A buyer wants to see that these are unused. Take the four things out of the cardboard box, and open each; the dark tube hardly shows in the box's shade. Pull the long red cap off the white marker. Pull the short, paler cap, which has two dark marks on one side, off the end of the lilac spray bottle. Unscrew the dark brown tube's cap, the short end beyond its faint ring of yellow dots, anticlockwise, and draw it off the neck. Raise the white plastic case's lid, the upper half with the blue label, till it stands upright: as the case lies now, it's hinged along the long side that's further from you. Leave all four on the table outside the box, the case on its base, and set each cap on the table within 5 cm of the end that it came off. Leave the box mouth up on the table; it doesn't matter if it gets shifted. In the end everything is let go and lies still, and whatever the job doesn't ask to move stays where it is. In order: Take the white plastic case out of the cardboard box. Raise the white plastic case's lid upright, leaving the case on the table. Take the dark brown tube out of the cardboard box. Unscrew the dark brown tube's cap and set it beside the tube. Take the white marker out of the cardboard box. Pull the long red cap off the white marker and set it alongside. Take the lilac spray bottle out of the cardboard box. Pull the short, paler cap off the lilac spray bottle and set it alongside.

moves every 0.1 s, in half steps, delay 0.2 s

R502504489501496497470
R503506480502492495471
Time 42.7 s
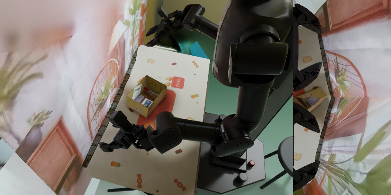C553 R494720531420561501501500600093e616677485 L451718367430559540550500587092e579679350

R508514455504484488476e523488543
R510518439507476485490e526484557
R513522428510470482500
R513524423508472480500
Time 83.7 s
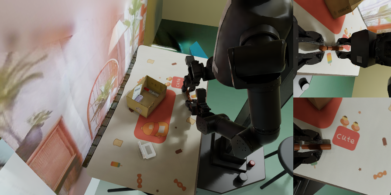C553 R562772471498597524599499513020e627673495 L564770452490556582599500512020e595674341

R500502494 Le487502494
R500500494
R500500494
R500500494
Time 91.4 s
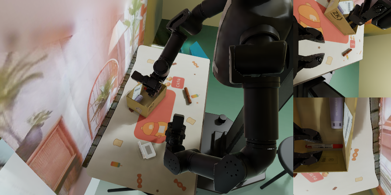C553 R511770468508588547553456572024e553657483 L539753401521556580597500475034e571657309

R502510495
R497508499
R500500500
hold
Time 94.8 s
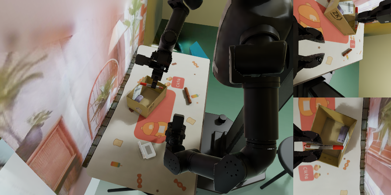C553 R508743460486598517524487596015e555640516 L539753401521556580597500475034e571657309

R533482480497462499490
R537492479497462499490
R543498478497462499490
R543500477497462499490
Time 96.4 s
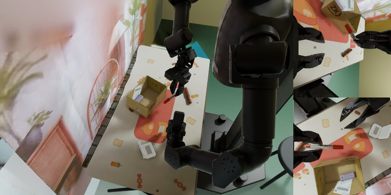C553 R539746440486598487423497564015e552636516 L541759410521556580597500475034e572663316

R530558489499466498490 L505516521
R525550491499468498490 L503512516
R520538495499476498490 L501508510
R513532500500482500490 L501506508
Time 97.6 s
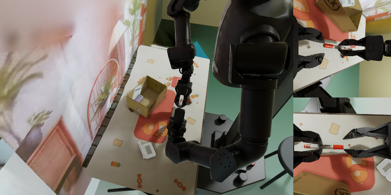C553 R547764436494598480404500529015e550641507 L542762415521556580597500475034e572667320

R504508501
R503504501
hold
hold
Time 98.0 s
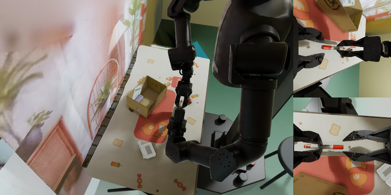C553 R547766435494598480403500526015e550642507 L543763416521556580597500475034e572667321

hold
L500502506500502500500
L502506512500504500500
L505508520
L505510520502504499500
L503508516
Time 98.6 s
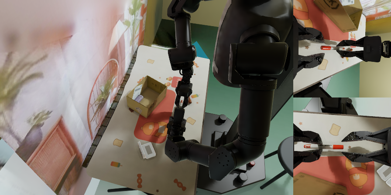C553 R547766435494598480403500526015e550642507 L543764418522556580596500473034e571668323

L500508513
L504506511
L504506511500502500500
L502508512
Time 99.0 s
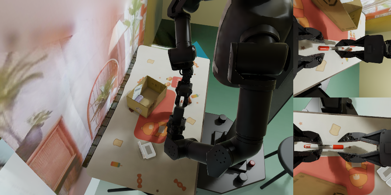C553 R547766435494598480403500526015e550642507 L543765421523555580596500472034e570670326

L501506510500502500500
L502502506500502500473
L500500500500502500473
L500500500500502500480
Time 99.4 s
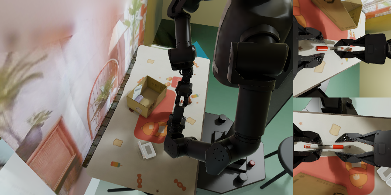C553 R547766435494598480403500526015e550642507 L544766423524555580596500471028e570671327

L500500500500500500492
L500500500500500500492
L500500500500500500492
R501500502 L501500496
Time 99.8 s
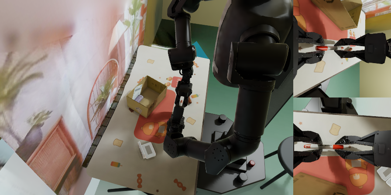C553 R547766435494598480403500526015e550642507 L544766423524555580596500470016e570671327

R502500506 L500500494
R504500511 L498500488
R506500517 L494500483
R509502525 L494504477
R509504533 L492506471
R511510538 L491512467
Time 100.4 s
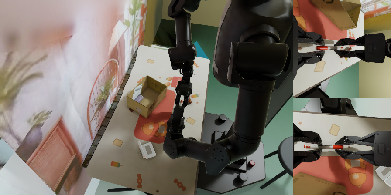C553 R547765435493597477403499525015e551642508 L544765422525554581595501470016e569671327

R513514542506500498490 L489516463
R505518521 L495516480496496499490
R499518503500498500490 L499514496
R501518502 L502514499500496500490
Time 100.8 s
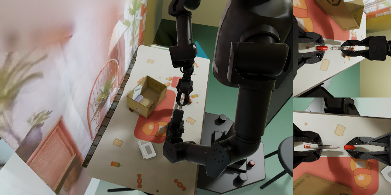C553 R549767440494598479403500525015e552641510 L542767417524555580596500471016e569670326

R502516499 L502514499
R500516500 L503512501500498500490
R500516500500498500490 L501514502
R500512500 L501510502500498500490
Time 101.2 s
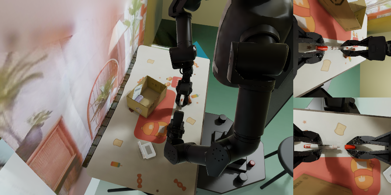C553 R549770440495598479403500524015e552643509 L543770417522555580596500473016e569671328

R500510500e511512502 L500508500
R500510500e511514502 L500506500
R500506500 L500504500
hold
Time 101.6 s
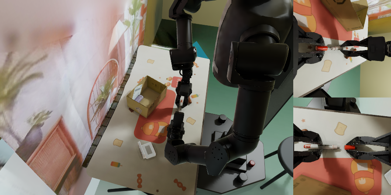C553 R549772440495598479403500523015e553644508 L543772417522556580597500474016e569672329

hold
hold
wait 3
R500500500500500500514 L500500500500500500514
R500500500500500500514 L500500500500500500514
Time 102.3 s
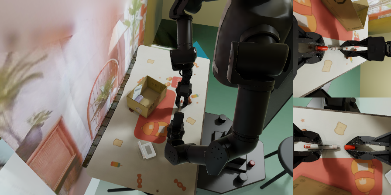C553 R549772440495598479403500523015e554645509 L543772417521555580597500474016e569672329

R500500500500500500512 L500500500500500500512
R500500500500500500505 L500500500500500500505
hold
hold
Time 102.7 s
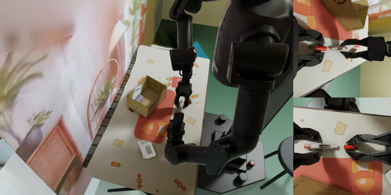C553 R549772440495598479403500523027e553645509 L543772417521555580597500474029e569671328

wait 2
R501486502 L499486496
R501472504 L495470493
R499454504492500503526 L485442495492502507509
R499446509485500505526 L475424500486502513509
R502460518480500505519 L469416519488504521507
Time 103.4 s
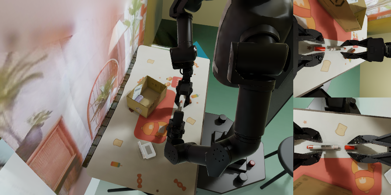C553 R549767441494597477403500523033e555642513 L541767416521559578597500474031e570669324

R507478521478500503507 L469428526486504522500
R508488523480500505500 L471436527486504520500
R510490522479502505500 L468438528486504520500
R509490520474502505500e560494551 L466442529484506520500
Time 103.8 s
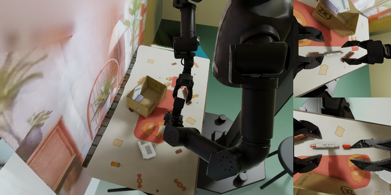C553 R549762444490592463403499524053e561637524 L534753420513569571595512471037e571663316

R511496526478500503500e559496543 L466444531488506519500
R511498526480502503500 L457456540490504518500
R509494520476502504500 L450472545487502517500e479530543
R509498526479502505500 L451476549490502514500
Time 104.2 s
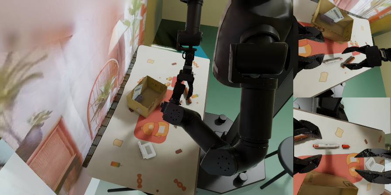C553 R549759446486583447403499524053e572635532 L526744425504578562592521467037e568664318

R511498526480502505500 L449486548492504513500
R511496519480500503500 L444496545490504514500
R510498522480500503500 L442500546489502512500
R506502517486502503500 L462498537494502506500
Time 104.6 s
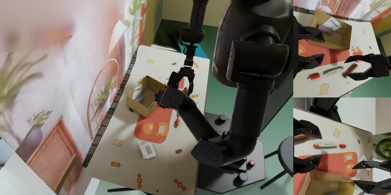C553 R550757450483573433403500525053e579636535 L515742434497583555589528463037e562669327

R503502516488502502500 L459500535494502508500
R504494511482500504500 L449504537491502512500
R504496518483500506500 L442502546489502512500
R507502513489500504500 L461500533492500507500
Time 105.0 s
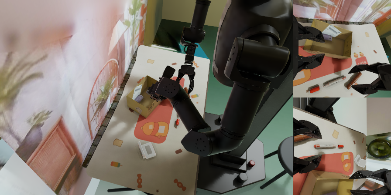C553 R551755453480563425403500526053e583639535 L505742441491586551586532460037e556672337

R504502505492500501500 L461506533493502509500
R501498502492500501500 L451518534489502512500
R499498503492500501500 L451516536489502512500
L464536523491502510500
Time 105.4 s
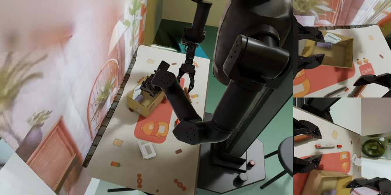C553 R551755455479557421403500526053e585643534 L496744448485588545583536457037e549673347

L472556512491502510500
R501498496 L484554502490502508500
R501496496 L492544501494502506500
R499498496 L493540498496500506500
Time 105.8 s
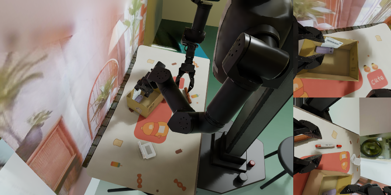C553 R552755456479556420403500526053e585644533 L489752451479590540580539453037e546673355

L496540495495500504500
L499532498
L497526499497500503500
L497520497
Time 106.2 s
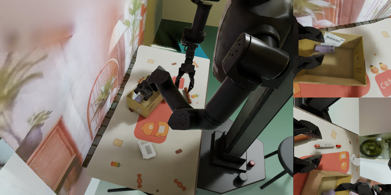C553 R551755455479556420403500526053e585644533 L488759451476590538578541452037e546673358

L499516498
L497514499498500501500
L497514499e489494504
L498514501499502503500e487494505
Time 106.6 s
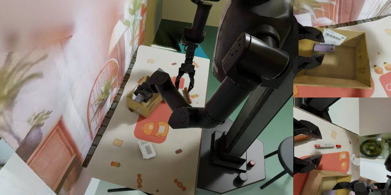C553 R551755455479556420403500526053e585644533 L488763451475590536577541452037e546673360

L496512495
L500510494
L501504496
hold
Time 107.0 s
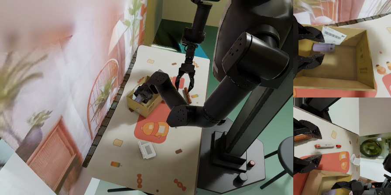C553 R551755455479556420403500526053e585644533 L487765451474590536576542451037e545673361

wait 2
L495506498501500502500
L492510496502500506500
L494510496
L497510497501500504500
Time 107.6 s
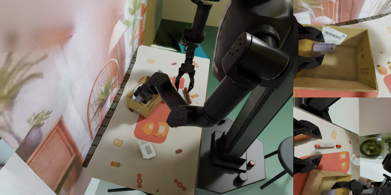C553 R551755455479556420403500526053e585644533 L486765451472589537575544451037e545673361

L494512496501502504500
L496512495501502504500
L497512497
L498516501
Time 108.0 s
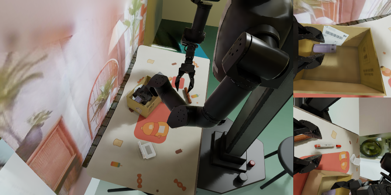C553 R551755455479556420403500526053e585644533 L484767451470587538573547451037e545673361

L499512503e489494506
L498508505e487494507
L492510503
L496512501
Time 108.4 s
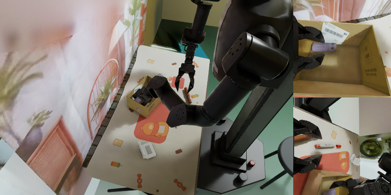C553 R551755455479556420403500526053e585644533 L484769451470587539574547451037e544673362

L499508503
L503508501
L500500500
L500500500
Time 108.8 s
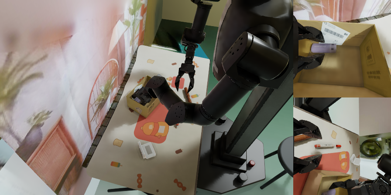C553 R551755455479556420403500526053e585644533 L483770452469587539573548451038e543672363

hold
hold
L505500496496500495500
L511500494492500490500
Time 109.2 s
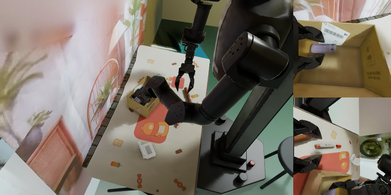C553 R551755455479556420403500526053e585644533 L483770452470587538573547451038e543672364

L516498490487500481500
L521498488484500474500
L521498486481500471500
L520498485482500472500
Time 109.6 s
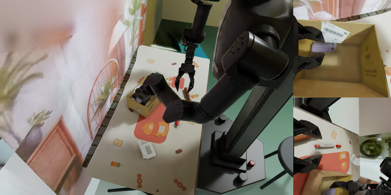C553 R551755455479556420403500526053e585644533 L486770450481593531578533448038e540670366

L515502488488500483500
L513504489488500485500
L516504486487500481500e475480526
L518502485486500479500e474478528
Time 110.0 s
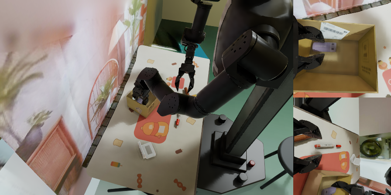C553 R551755455479556420403500526053e585644533 L488769449495597522582517445039e536667371

L514504485490500489500
L511506488490500491500
L512506487489500487500
L509506490492500490508
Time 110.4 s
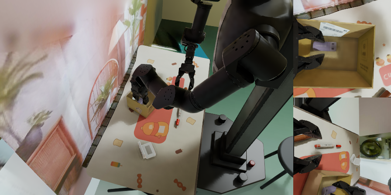C553 R551755455479556420403500526053e585644533 L490768448504599516583506444039e532664375

L504508494496500495508
L504508494497500497507
L504506494
L504504494
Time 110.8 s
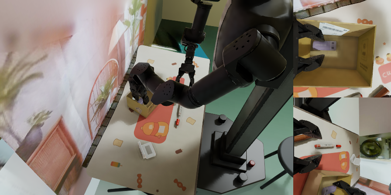C553 R551755455479556420403500526053e585644533 L491768448508599513583500444047e531663379

L502504495
L502504495
L502504495
L502504495
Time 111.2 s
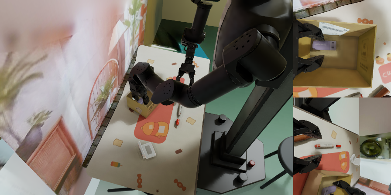C553 R551755455479556420403500526053e585644533 L491768447508599513583500444048e531663378

L502504495
L502502495504500505500
L501500496510500511500
L497504499515500518500
L490506501517500519500
L493506505517500517500
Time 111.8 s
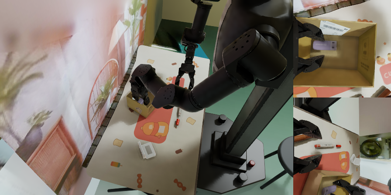C553 R551755455479556420403500526053e585644533 L490769447499598520582512445048e533666372

L494508502510500511500
L498512501506500504500
L494510502
L497508499499500498500e487492507
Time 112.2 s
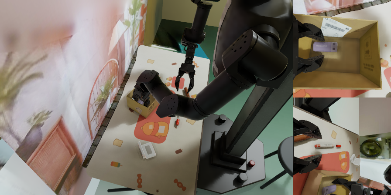C553 R551755455479556420403500526053e585644533 L489771447492596526581521445048e535667367

L503508501498500494500e484488514
L504504499492502488500
L507502495487502481500
L508502493484500478500
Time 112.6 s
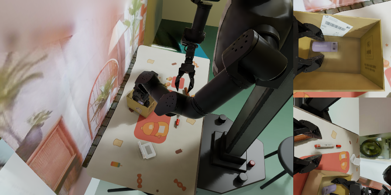C553 R551755455479556420403500526053e585644533 L489772447497597524582516445048e533666371

L504498494485500480500
L500496500492500490476
L495496504497500499476
L497498503500500500481
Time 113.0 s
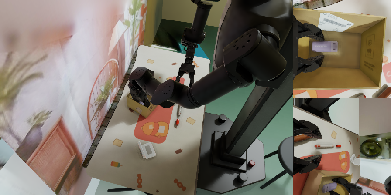C553 R551755455479556420403500526053e585644533 L491773445511598515583499444043e531662378

L499498503500500500489
L499498503501500502489
L497498503501500502489
L499500503
